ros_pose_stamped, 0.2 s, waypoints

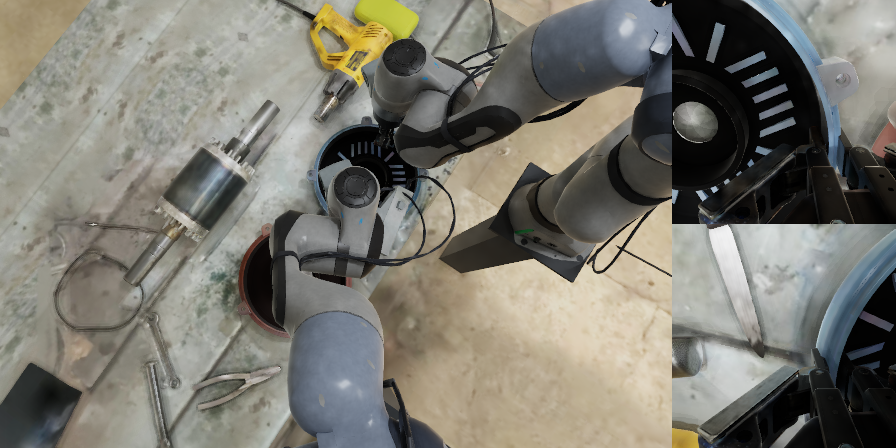R 398 -272 55, -2 0 -100, -26 97 1, 13. L 353 -48 57, 1 0 -100, -21 98 0, 14. Camera 279 108 1130, 9 -13 -99, -82 -57 0
right_pose: {position: {x: 0.3984, y: -0.2725, z: 0.0553}, orientation: {x: 0.130, y: -0.991, z: -0.002, w: 0.011}}
right_gripper: {position: 0.0127}
left_pose: {position: {x: 0.3531, y: -0.0477, z: 0.0569}, orientation: {x: -0.108, y: 0.994, z: 0.002, w: 0.003}}
left_gripper: {position: 0.0136}

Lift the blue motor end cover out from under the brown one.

right_pose: {position: {x: 0.3972, y: -0.2774, z: 0.0370}, orientation: {x: 0.126, y: -0.992, z: 0.006, w: 0.007}}
right_gripper: {position: 0.0001}
left_pose: {position: {x: 0.3422, y: -0.0589, z: 0.0353}, orientation: {x: -0.124, y: 0.992, z: -0.010, w: -0.007}}
left_gripper: {position: 0.0001}
